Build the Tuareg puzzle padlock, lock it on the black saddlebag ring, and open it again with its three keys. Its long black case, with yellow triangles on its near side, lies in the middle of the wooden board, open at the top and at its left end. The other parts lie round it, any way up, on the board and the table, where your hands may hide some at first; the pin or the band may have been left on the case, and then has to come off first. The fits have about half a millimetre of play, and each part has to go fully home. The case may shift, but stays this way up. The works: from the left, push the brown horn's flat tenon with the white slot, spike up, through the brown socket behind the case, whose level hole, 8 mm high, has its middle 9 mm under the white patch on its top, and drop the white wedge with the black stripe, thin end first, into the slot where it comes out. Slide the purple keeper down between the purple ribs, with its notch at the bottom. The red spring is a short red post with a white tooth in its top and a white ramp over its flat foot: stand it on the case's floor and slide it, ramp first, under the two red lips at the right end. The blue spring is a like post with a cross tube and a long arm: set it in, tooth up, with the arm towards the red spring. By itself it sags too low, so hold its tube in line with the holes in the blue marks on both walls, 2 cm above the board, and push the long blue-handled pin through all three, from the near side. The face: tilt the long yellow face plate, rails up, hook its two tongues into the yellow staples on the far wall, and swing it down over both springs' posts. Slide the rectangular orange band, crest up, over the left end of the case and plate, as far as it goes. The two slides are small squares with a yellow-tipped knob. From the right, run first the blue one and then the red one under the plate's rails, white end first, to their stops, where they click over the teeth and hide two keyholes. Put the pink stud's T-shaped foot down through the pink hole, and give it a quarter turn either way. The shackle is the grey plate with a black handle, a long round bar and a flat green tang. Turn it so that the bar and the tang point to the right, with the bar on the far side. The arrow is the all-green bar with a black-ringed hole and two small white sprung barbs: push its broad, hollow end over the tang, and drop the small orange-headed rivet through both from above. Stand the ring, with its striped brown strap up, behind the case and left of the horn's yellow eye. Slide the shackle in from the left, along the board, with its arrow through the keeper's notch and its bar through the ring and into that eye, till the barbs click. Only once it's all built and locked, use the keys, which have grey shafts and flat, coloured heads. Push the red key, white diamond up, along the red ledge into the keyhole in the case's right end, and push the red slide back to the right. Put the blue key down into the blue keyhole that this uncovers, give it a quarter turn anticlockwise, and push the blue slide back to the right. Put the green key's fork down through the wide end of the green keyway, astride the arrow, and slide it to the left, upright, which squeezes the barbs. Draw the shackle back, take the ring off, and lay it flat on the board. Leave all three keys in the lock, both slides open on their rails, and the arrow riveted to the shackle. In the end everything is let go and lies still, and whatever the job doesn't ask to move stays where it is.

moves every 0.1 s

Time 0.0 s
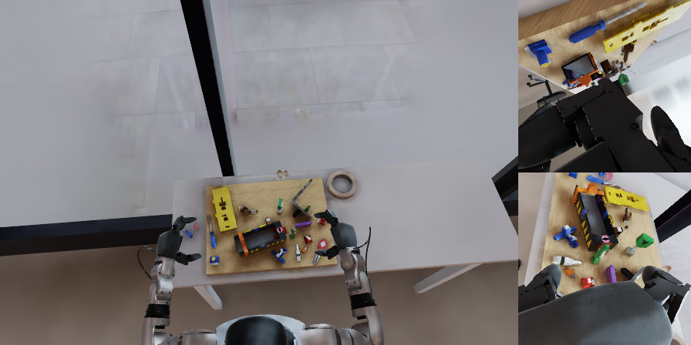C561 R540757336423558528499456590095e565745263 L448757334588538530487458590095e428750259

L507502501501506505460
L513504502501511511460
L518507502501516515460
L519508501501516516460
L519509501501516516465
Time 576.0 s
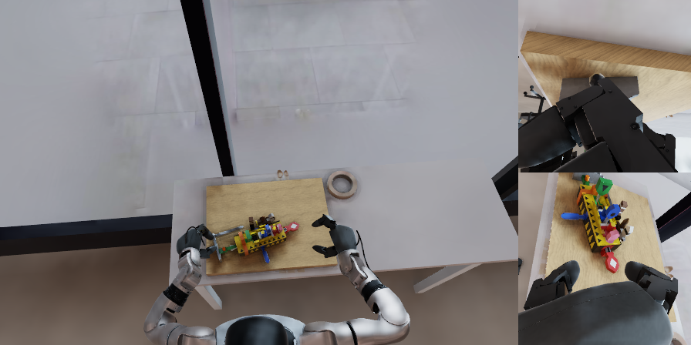C561 R539757334424559528499456590055e574722269 L458774336572567519475500597023e430747273

L524491516500509491500
L528493518500510490500
L530492519500511491500
L530493519500511491500
L530493519501511490500
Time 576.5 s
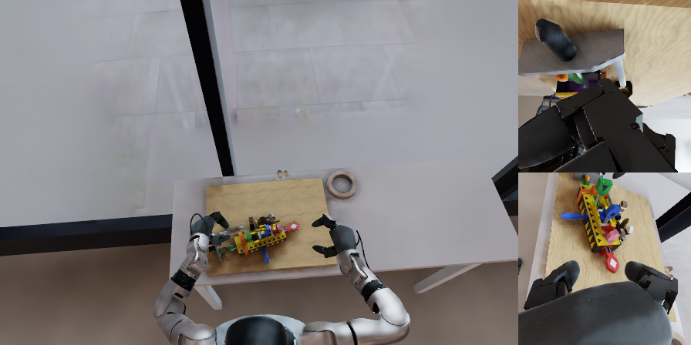C561 R539757334424559528499456590055e574722269 L471770344583556508490501599023e435746281

L528494519501510490500
L518496513500506494500
L515496510500505495500
L515495509500505495500
L516494510501506495500
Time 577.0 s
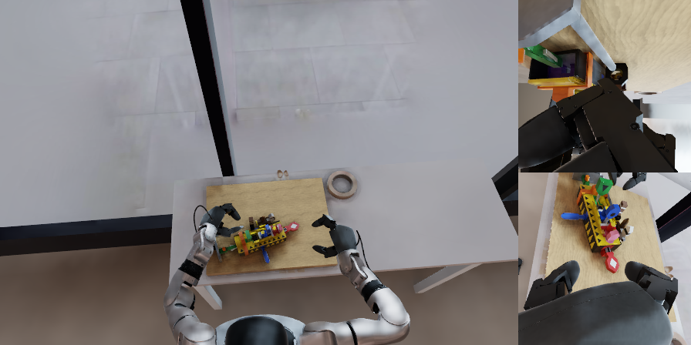C561 R539757334424559528499456590055e574722269 L479768350588547500499502600023e441745287

L513495509501505496500
L511495507501504497500
L510495506501504497500
L510495505501504497500
L510495505501504497500
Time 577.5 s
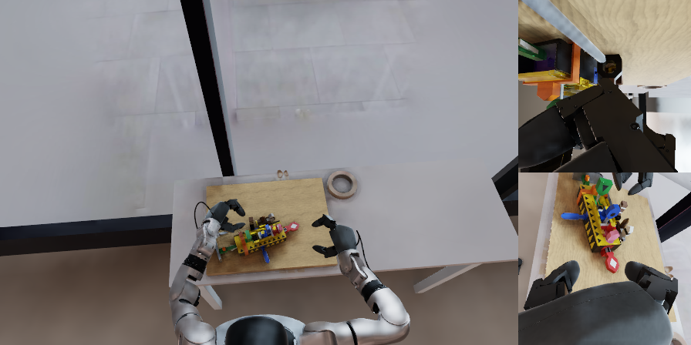C561 R539757334424559528499456590055e574722269 L482767352590544496504501600023e444744290

L510495505501503497500
L508495505501503497500
L506496503
L504496501
L504495501
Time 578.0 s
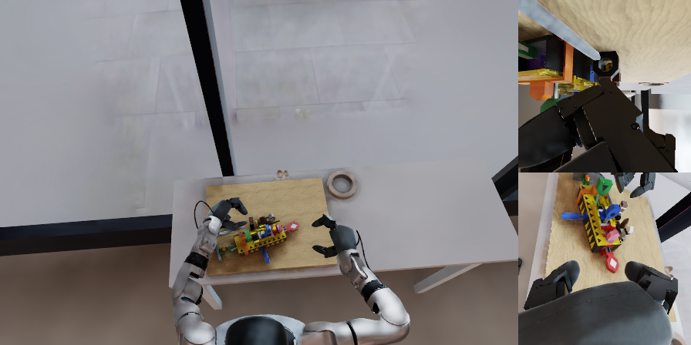C561 R539757334424559528499456590055e574722269 L484767353591542494506501600023e446743291

L505495501
L504495501
L503497500
L502498500
hold
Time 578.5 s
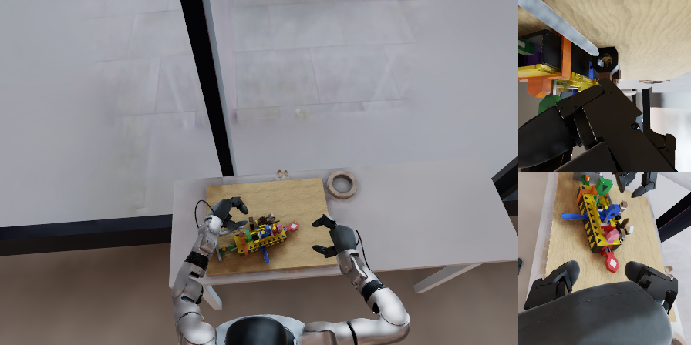C561 R539757334424559528499456590055e574722269 L484766354591541494507500600023e446743292

hold
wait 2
L503504500
L506509500
L507512501
L504512501
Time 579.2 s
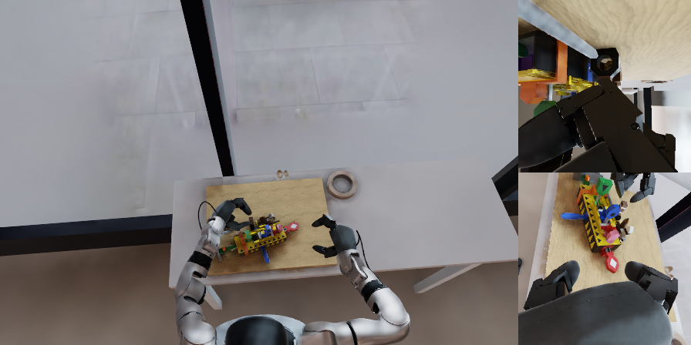C561 R539757334424559528499456590055e574722269 L487769353592540493508500600023e448744292

L502511501
L502509501
L502510500
L502509500
L501507500500499502492
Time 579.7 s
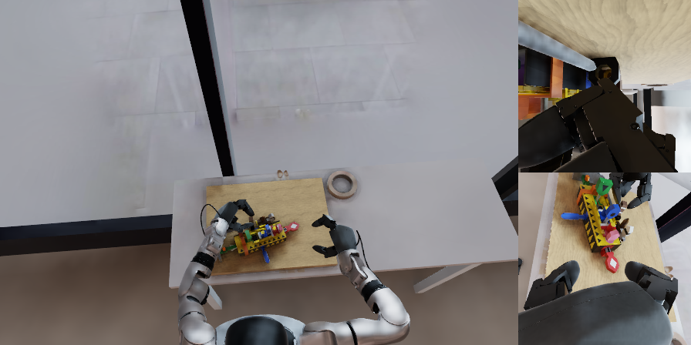C561 R539757334424559528499456590055e574722269 L489772353592539493508500600023e450744292

L500507500500499502492
L499505500500499502478
L498504500500500502480
L498503500500500502490
L498503500500500502490
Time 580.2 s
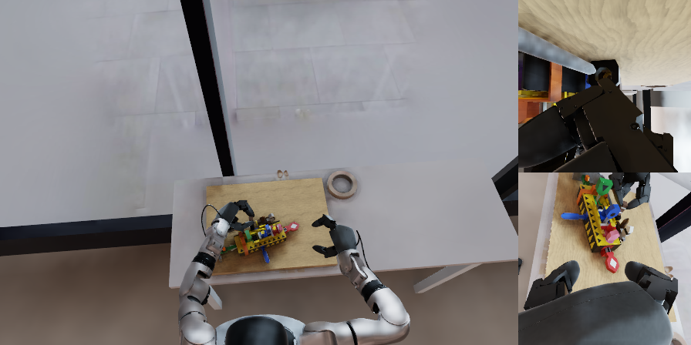C561 R539757334424559528499456590055e574722269 L489772354591540493507500600013e450745292

L498503500500500502490
L498503500
L498503500
L498503500
L499502499
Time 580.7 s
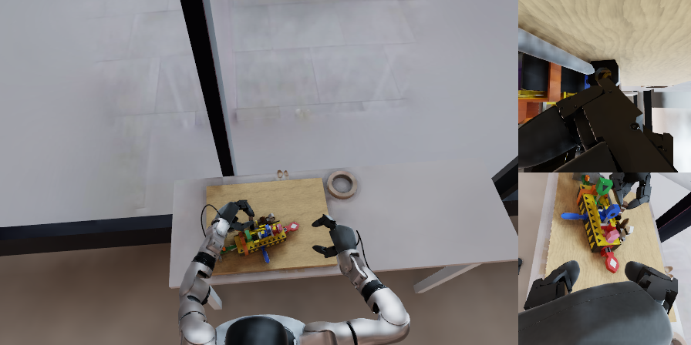C561 R539757334424559528499456590055e574722269 L489772354591541493508499600013e450744292

L499502499
L499502499
L499502499
L499502499
L499502499
L499502500
L499502500
L499502500
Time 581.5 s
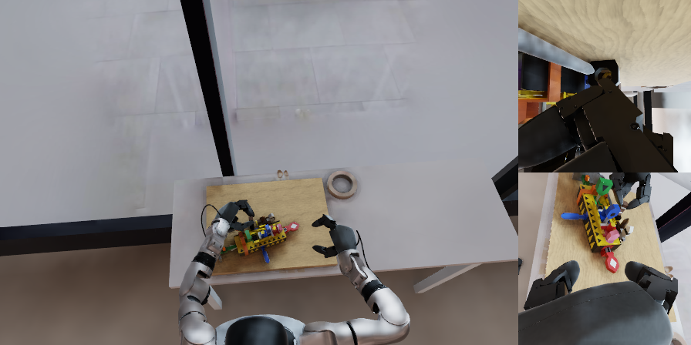C561 R539757334424559528499456590055e574722269 L489772354591541493508499600013e450744292

hold
L499489499
L499476499
L502478499
L507482500502501497490
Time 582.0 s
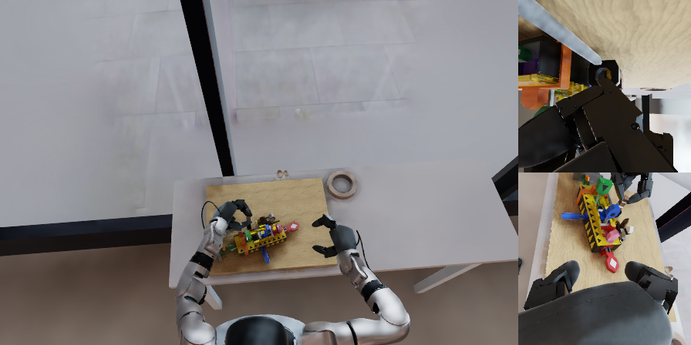C561 R539757334424559528499456590055e574722269 L488770353589544494506502600013e448744292

L506487502502501496490
L506489502503501497490
L504490503502501497490
L504490503502501497490
L504492502502501497490
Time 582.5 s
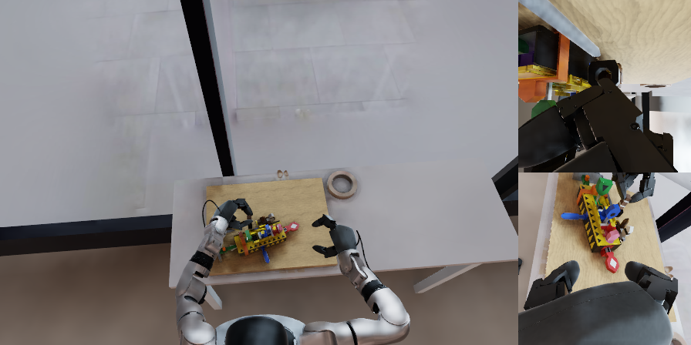C561 R539757334424559528499456590055e574722269 L488768353590543494506502600013e448744292

L503495501
L502496501
L502498501
L501498501
hold
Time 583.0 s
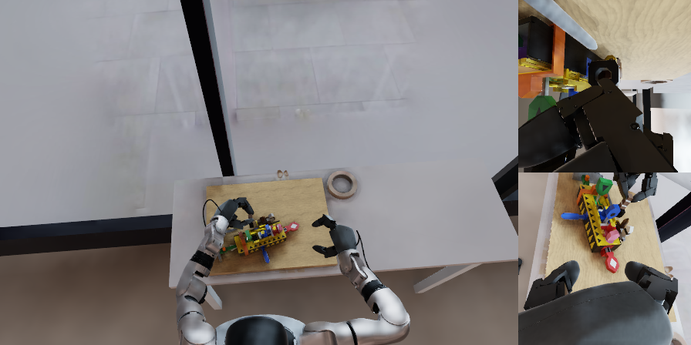C561 R539757334424559528499456590055e574722269 L489767353591541493507500600013e448743293

hold
hold
L491495502502503505490
L483490503505506510490
L484493502507510515490
L490499501508512518490
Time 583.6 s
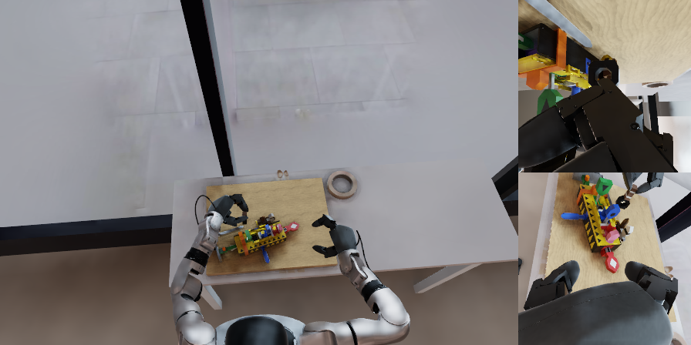C561 R539757334424559528499456590055e574722269 L485763355585551490515495599013e446740294

L494502500508513519490
L493504500508513519490
L493504500508512519490
L493504501508512520490
L493505501508512520490
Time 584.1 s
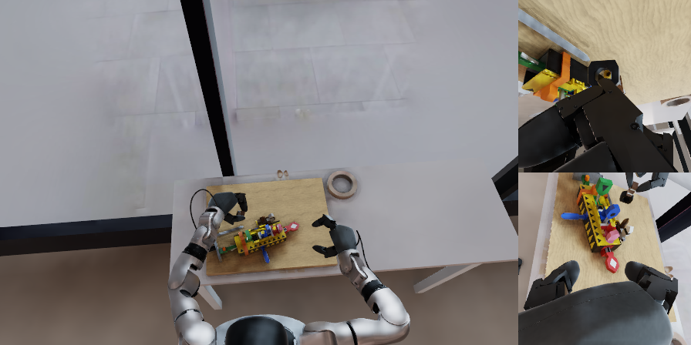C561 R539757334424559528499456590055e574722269 L483763355566573483535490593013e445736296

L492506501508512520490
L491508501508512519490
L492508501508512519490
L492509502509511520490
L491508502509511520490
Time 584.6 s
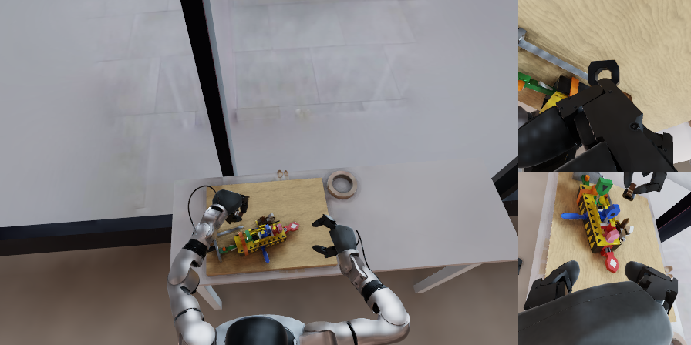C561 R539757334424559528499456590055e574722269 L481766355540590483555491583013e446733298

L491509502509511520490
L491510502509511519490
L491511503509511519490
L491512503509511519490
L491513503509511519490
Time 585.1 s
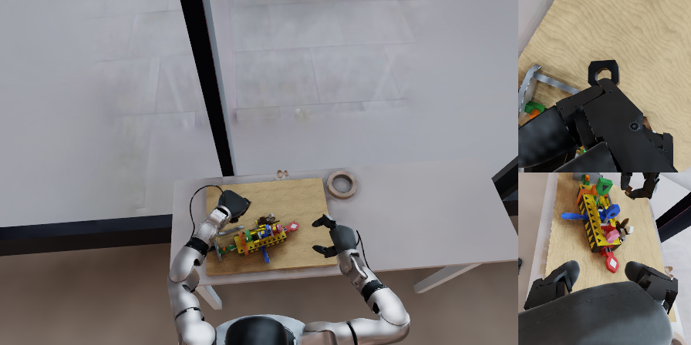C561 R539757334424559528499456590055e574722269 L478770356512599491571498571013e447731299

L491513502509512519490
L492513503509512519490
L492513503509511520490
L491514503509511520490
L490514503509511519490
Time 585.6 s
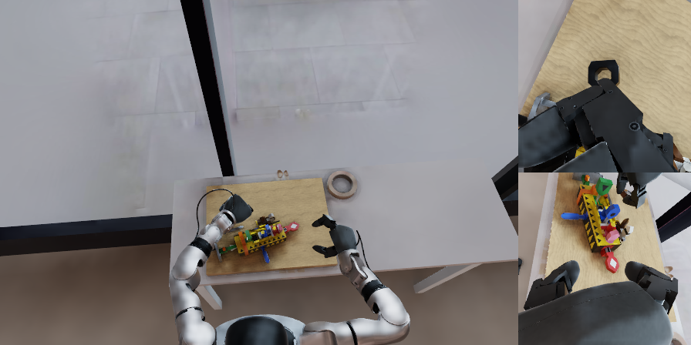C561 R539757334424559528499456590055e574722269 L476776356484599503582511556013e448731299

L492515504507508514490
L494515503505504510490
L494513503503502506490
L493512502502501505490
L493512502502500504490
